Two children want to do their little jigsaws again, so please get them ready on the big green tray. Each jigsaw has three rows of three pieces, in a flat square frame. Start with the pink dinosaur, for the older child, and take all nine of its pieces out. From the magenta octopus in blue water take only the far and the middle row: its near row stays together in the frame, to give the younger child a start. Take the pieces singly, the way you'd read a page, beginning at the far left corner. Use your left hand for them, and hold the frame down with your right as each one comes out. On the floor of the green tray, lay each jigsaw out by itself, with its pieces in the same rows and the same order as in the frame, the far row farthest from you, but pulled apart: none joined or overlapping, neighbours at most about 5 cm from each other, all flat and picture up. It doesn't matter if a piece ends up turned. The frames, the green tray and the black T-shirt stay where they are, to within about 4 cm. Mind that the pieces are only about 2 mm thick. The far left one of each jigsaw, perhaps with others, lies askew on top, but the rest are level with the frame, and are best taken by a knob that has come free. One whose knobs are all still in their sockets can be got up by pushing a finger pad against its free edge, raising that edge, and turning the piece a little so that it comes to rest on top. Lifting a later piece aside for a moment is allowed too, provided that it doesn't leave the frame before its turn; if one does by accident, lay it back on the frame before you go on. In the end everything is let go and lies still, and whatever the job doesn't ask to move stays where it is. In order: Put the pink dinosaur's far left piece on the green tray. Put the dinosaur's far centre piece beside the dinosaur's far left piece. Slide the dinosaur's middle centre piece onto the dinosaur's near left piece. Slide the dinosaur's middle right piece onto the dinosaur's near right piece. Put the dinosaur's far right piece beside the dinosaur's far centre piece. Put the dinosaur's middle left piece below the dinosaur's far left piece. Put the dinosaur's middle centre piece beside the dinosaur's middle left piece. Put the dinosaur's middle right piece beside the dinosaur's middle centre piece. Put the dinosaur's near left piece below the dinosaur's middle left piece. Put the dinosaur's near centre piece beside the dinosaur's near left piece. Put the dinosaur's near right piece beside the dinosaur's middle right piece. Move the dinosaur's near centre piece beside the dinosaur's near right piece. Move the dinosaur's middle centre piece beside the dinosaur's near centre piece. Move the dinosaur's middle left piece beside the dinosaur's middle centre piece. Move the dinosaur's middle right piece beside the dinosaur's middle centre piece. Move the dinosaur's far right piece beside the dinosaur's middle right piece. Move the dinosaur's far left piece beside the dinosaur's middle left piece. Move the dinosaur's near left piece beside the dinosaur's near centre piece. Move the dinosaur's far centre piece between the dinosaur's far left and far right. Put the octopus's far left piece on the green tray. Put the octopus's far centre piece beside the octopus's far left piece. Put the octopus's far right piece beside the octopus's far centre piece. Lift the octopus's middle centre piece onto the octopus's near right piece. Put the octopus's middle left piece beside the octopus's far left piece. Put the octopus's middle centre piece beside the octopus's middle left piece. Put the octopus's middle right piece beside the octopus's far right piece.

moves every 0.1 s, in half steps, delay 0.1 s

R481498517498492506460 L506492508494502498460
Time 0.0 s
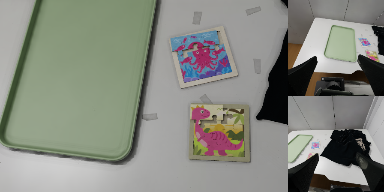C567 R572604272488544589599511508100 L421612278504563577600491503100

R460496532497482510460 L513486515490504495460
R430496552493472520460 L523476529484508491461
R409496565491468526479 L532470540479510489480
R387504570486466535493 L547466556475510487493
R371512570482464539500 L557468567471510487500
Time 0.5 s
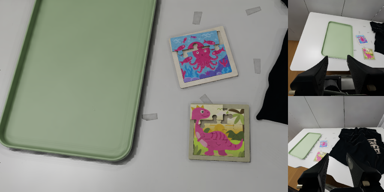C567 R559605281466548581594525524046 L425609283510573567599488499045

R365524561480468537500 L572478575469510490500
R366534551478474535500 L584486578467510490500
R374548538476486531500 L594502577468508494500
R381560532473492527500 L598514577468506498500
R395574521473498521500 L612530571468506498500
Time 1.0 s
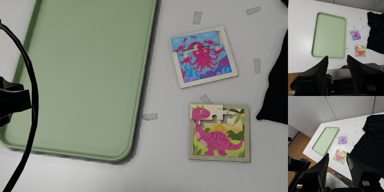C567 R531614290441552562579552533046 L441608298517587545598484495045

R405584513477500513500 L617542566468504500500
R422596504478506507500 L627562556470504501500
R436602497482510501500 L632576545470504503500
R458608492490514495500 L638596529470504507500
R474612491497516488500 L639604519472502509500
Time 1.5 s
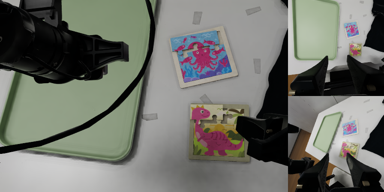C567 R515636289441561552579559520046 L466622309513597522599488493045

R494604490509514482500 L636622501473502513500
R507596490515514479500 L632634487475502515500
R520572495521510479500 L613632474479500513500
R526550499523508479500 L594624467481500513500
R526534501523504483500 L573600468487498511500
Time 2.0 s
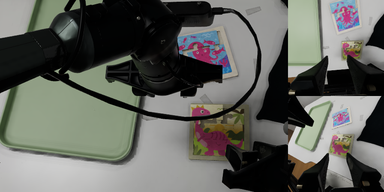C567 R515655286454565561588544520046 L490649307500600505600500491045

R524528503521502485500 L557584469490498508500
R520522505515502489500 L539556478494498504500
R512516505512500493500 L525534485
R508508504508500498500 L516516491
R506502504 L512506495
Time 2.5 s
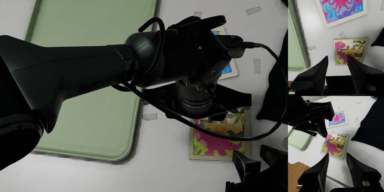C567 R518660286459562567591535523046 L496661303496600500599505490045

R504500502 L510504496
R504500502 L508502496
R504500502 L508502496
R504500502 L508502496
R504500502 L506502498
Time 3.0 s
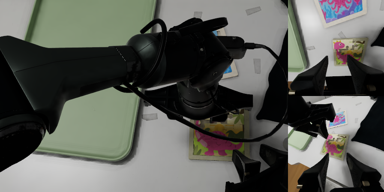C567 R518660287459561568591536523046 L497661303496600500599504491045

L504502498
hold
hold
hold
hold
R496512498500500500460 L500508504500498500473
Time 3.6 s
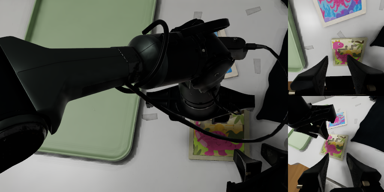C567 R518660287459561568591535523046 L497661303496600500600504491045

R492520496500500500460 L502514506500498498473
R488522497500500502471 L502518506500498498487
R488514497500500502490 L500514506
R488512497 L496514504500498498500
R486512499 L494514504
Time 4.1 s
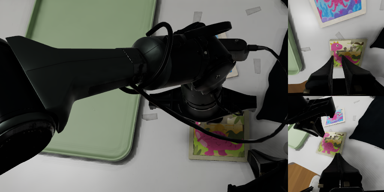C567 R519664286461562568592533523000 L499664303498600500600502492019

R486514499 L492516502500496498500
R484510499 L488518499
R486508499 L486518497500498500500
R486508501 L486516495
R488504501 L488512497
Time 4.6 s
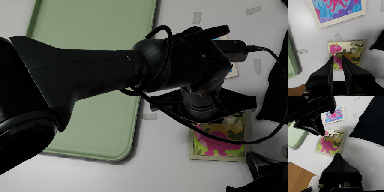C567 R519667286461562569592533522000 L499666303501600501600500493019

R488502501 L488508497
R488500501 L490506498
R488498501 L488506497
R488498499 L488506497
R488498499 L488504497
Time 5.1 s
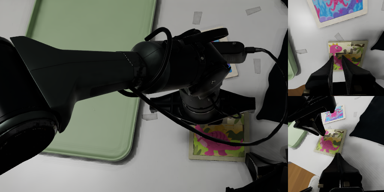C567 R518667286460561568591534523000 L499666303501600501600500493019

R492498500 L490504498
R496500500 L494502500
hold
hold
hold
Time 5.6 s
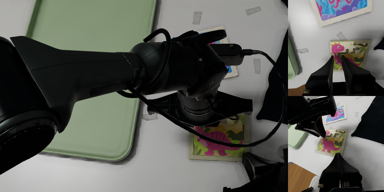C567 R517667286460561568591534523000 L498667303500600501600500494019

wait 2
R496504500 L498504498
R494506500 L496508494
R496510500 L496510494
R498512500 L498510494
R500512500 L502512496
R502510498 L502514498
R502510498 L500516496
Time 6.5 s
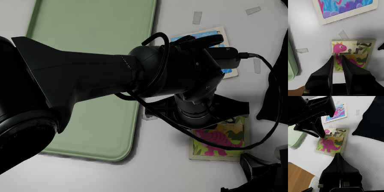C567 R516669286459560569591535523000 L497669302500600501600500494019

R504510496 L498518494498500502500
R504512496 L496520492496500504500
R504512496 L498514494
R504512496 L498514494
R504512494 L498512494
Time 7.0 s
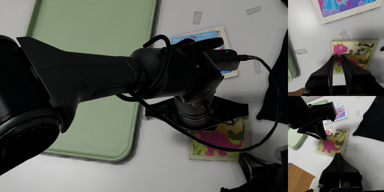C567 R516669286459559569590536524000 L497670302500600501600500494019

R506512494496500496500 L498512494
R506512494496500496500 L498514494
R506512494496500496500 L498512494
R506510496496500496500 L498512494
R506510496 L498512494
R504510496 L498512494
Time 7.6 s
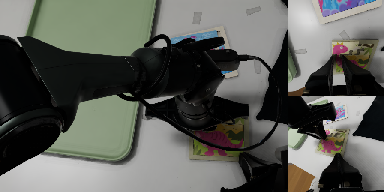C567 R516669286459559570590536523000 L497670302499600500600501494019

R504508496 L498512494
R504506496 L498512494
R504508496 L498512494
R502506498 L498512494
R502506498 L498512494
R502506498 L498512494
R502506496 L498512496
R504506496 L498512494
R504506498 L498512494
R504506498 L498512494
R502506498 L498512494
R502506496 L498512496498502502487
R502506496 L498512494498502502487
R504506496 L498512494
R504506496 L496512494
R504506498 L496512494
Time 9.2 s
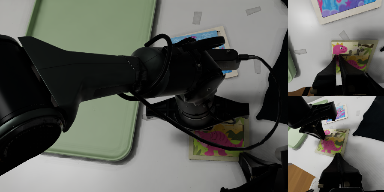C567 R516669286459559570590536523000 L497670302499600500600501494006

R502506498 L496512494
R502506498 L500498496500500500506
R502506496 L504484500502500498500
R504506496 L504476500
R504506498 L502468498
R504506498 L504468500
R502506496 L506470500
R502506496 L506472502
R502506498 L508474502
R504506498 L508474502
R504506498 L508474502
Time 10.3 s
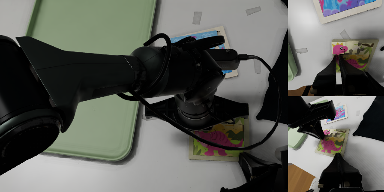C567 R516669286459559570590536523000 L497669302499600500600501494006

R504506496 L506480502
R502506496 L504488502
R502506498 L502494502
R502506498 L502496502
R504506498 L502498502
